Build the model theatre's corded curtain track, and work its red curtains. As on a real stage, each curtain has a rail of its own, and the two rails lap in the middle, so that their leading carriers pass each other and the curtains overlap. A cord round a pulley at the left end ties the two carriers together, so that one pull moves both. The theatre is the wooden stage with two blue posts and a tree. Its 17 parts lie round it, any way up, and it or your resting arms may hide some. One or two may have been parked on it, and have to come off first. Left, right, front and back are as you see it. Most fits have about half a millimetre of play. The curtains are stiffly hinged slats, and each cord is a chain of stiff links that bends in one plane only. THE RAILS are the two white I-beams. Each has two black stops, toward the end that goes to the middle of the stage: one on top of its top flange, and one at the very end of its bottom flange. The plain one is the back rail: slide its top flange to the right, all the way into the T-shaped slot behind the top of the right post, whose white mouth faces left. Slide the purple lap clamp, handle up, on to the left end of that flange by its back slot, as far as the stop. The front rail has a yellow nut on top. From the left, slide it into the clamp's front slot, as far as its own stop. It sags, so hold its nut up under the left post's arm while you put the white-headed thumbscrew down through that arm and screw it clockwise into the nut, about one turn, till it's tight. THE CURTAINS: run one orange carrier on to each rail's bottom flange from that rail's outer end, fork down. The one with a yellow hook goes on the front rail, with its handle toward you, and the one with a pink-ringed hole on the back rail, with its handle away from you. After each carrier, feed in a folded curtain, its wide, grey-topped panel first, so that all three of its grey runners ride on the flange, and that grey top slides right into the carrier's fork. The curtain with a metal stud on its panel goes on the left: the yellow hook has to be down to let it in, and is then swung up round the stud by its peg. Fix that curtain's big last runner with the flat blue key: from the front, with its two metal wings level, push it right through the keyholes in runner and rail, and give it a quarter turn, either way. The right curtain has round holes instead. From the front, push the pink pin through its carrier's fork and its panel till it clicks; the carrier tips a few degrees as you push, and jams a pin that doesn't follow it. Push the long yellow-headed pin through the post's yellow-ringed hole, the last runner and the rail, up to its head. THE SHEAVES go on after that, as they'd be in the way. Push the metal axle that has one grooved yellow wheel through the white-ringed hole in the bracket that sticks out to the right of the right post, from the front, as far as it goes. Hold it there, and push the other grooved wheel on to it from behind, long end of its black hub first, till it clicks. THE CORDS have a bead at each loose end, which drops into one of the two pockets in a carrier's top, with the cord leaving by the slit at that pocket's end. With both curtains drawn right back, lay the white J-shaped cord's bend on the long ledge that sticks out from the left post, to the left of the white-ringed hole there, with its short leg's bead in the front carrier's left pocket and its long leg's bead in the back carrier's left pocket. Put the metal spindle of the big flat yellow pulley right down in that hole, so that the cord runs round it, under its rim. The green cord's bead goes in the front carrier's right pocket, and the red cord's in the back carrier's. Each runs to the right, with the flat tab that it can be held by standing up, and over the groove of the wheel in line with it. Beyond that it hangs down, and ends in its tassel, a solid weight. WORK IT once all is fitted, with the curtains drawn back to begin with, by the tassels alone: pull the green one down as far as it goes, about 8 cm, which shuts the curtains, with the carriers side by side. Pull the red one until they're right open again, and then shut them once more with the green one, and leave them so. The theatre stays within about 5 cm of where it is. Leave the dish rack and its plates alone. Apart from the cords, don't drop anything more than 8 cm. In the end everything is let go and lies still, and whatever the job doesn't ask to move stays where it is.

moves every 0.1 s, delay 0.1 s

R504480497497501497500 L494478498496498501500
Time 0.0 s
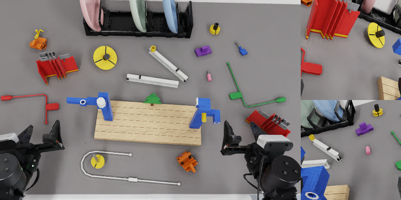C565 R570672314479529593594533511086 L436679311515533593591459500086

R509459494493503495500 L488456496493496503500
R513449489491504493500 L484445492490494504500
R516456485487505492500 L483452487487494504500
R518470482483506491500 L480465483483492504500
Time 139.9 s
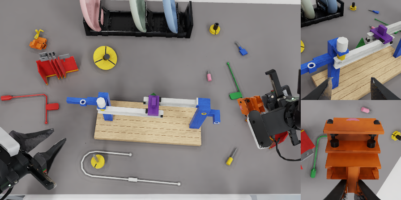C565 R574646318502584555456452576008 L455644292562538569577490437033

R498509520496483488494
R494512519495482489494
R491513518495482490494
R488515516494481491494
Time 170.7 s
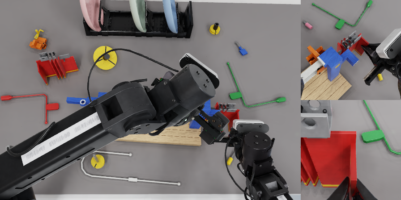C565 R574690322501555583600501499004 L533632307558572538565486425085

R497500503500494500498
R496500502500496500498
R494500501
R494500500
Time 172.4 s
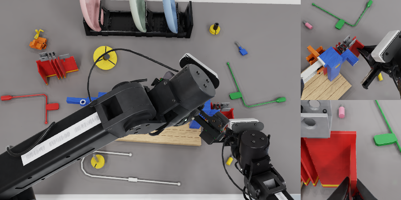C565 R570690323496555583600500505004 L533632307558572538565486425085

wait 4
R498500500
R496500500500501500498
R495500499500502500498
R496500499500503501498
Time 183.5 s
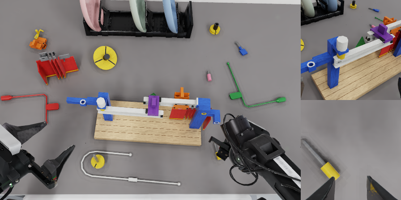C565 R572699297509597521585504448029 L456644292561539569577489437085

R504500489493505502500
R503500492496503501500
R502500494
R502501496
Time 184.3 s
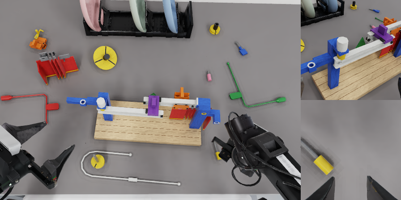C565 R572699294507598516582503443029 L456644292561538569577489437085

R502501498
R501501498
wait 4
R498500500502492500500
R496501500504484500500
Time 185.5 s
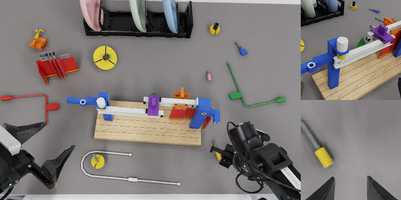C565 R571700294503597523593506464029 L456644292561538569577489437085

R493500503508478499500
R492499504509477499500
R492499504509478498500
R492499505509478498500
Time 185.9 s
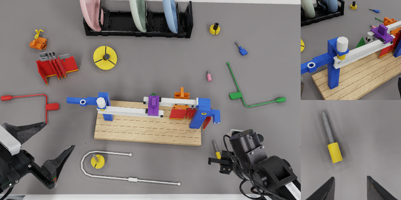C565 R569700294497595532599506492029 L456644292561538569577489437085

R492499505509478497500
R491499505510478497500
R493498504507486499500
R496498504504493500500
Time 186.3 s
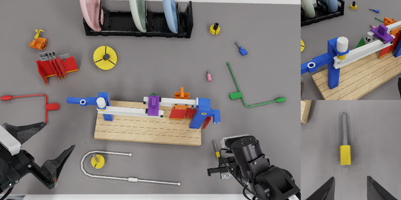C565 R567700295492591540598501517029 L456644292561538569577489437085

R497497504502498501500
R497498503
R497498503
R497498503
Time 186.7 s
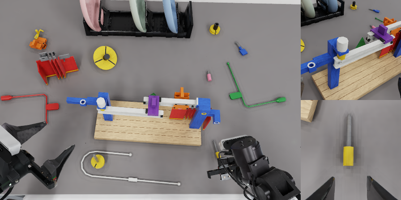C565 R566700295491591541598500521029 L456644292561538569577489437085

R498498502
R498499501
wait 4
R499508505
R498515509
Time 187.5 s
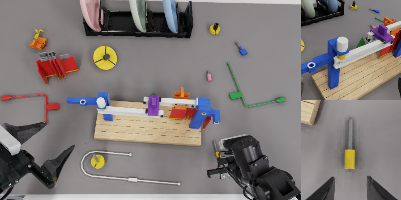C565 R566700296490590542598501521029 L456644292561538569577489437085

R497518509
R498511506
R499508506
R499509505
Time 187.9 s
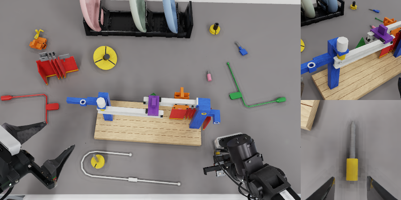C565 R565705299490590542598501521029 L456644292561538569577489437085

R499510504499501500500
R499507503
R500507503
R500508503
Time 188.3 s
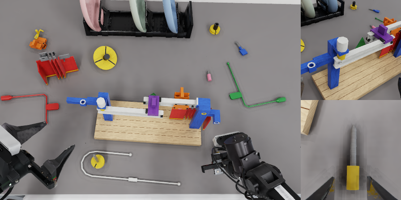C565 R564708300490591541598501521029 L456644292561538569577489437085

R500508503
R500507503
R500504501
R500502500
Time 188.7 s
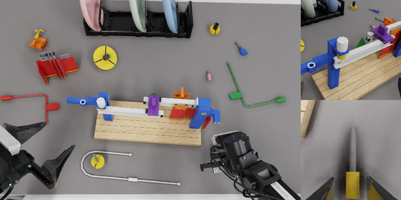C565 R564710301490591541598502520029 L456644292561538569577489437085

hold
R501502499
R501502499
R501502498
R500501499
hold
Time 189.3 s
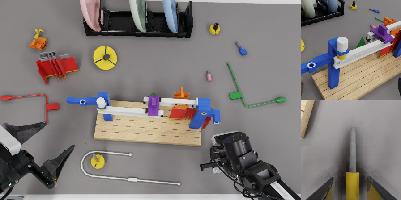C565 R564711301490591541598502520029 L456644292561538569577489437085

hold
R500500500500500500471
R500500500500500500471
R500500500500500500485
R500500500500500500490
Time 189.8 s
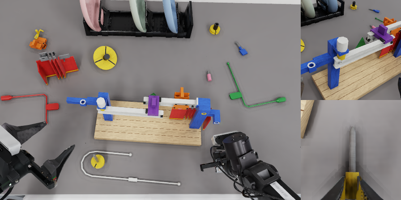C565 R564711301490591541598502520011 L456644292561538569577489437085

R500500500500500500490
R500500500500500500490
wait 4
R500489499
R500478499
R500470500
R501470499
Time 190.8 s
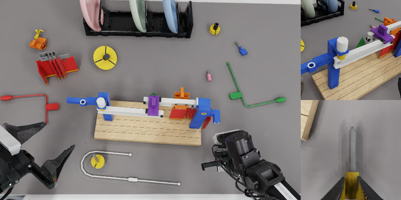C565 R564706301490590542598502520011 L456644292561538569577489437085

R502482498
R502494498
R502499499
R501498501
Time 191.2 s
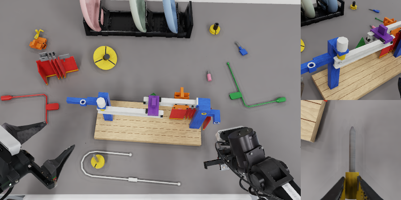C565 R564700301490591541598502521011 L456644292561538569577489437085

R501498501
hold
R500498501
hold
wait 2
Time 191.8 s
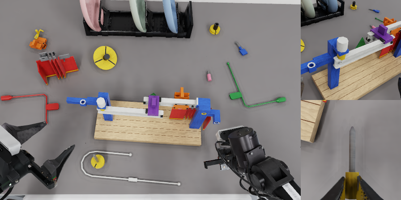C565 R564700301490591541598501520011 L456644292561538569577489437085

hold
R493495492499505505490
R486490484498511510490
R481483490499513515490
R481478501501513517490
R479473509503511518490
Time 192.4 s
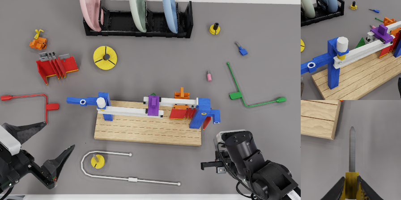C565 R559695298483589542598514511011 L456644292561538569577489437085

R477471512503509519490
R478471512503507518490
R480473511503506517490
R483477511502505515490
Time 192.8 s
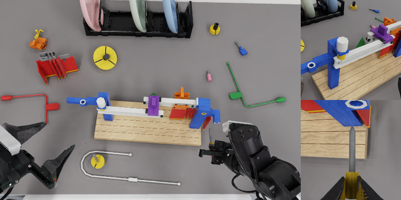C565 R552684302469582549594535500011 L456644292561538569577489437085

R485478511502504513490
R487482512502503510490
R491485512502502508490
R495492508501501505490
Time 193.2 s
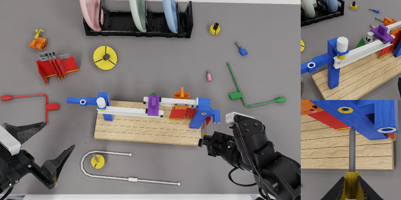C565 R547677305460576552588548497011 L456644292561538569577489437085

R497496504
R498499502
R498499502
R498499501
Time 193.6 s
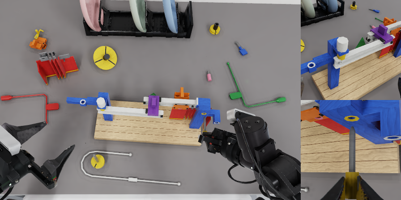C565 R547676307459574553586551497011 L456644292561538569577489437085

hold
hold
hold
R500500502
R500501504
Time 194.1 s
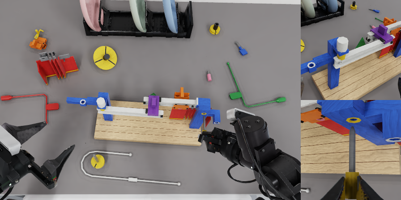C565 R546676307458574553586551497011 L456644292561538569577489437085

R500501506
R501500506
R501499506
R500500506
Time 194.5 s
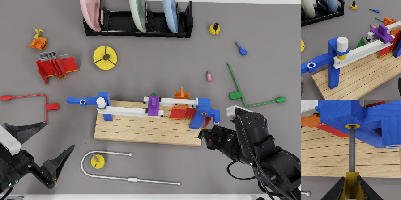C565 R547676309458574553585552496011 L456644292561538569577489437085

R500500507
R501500508
R501499507
R500499504
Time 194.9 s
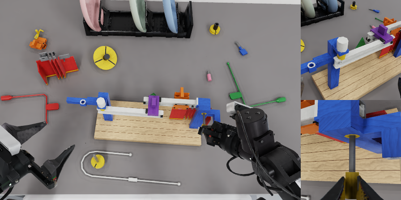C565 R547676311458574553585552495011 L456644292561538569577489437085

hold
hold
hold
R500500503
R500500504
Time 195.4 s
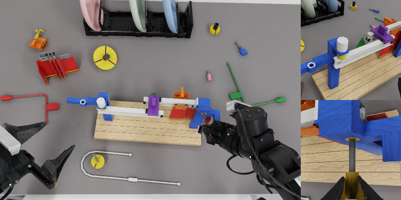C565 R547676312458574553586552496011 L456644292561538569577489437085

R500499505
R500499505
R500499506
R500500506
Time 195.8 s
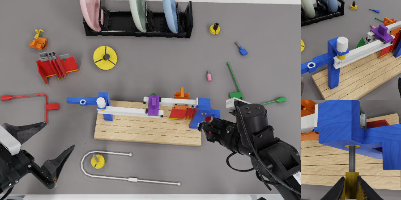C565 R547676314458574553586551496011 L456644292561538569577489437085

R500500506
R500499506
R500499504
hold
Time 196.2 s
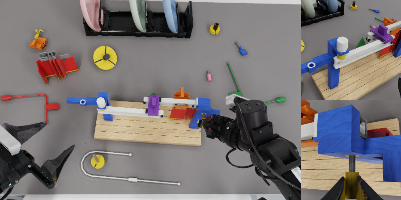C565 R547676316458574553586551496011 L456644292561538569577489437085

hold
hold
R500500503
R501500506
R501500507
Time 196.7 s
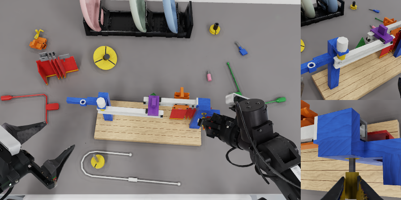C565 R547676317458574553586551496011 L456644292561538569577489437085

R500499507
R500500506
R500500505
R500499503
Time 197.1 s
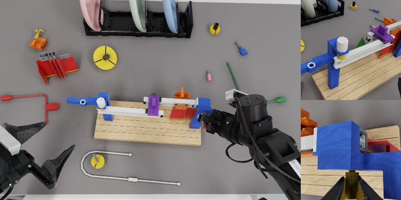C565 R547676319458574553586551496011 L456644292561538569577489437085

hold
hold
hold
R500499501500500500514
R500500501500500500508
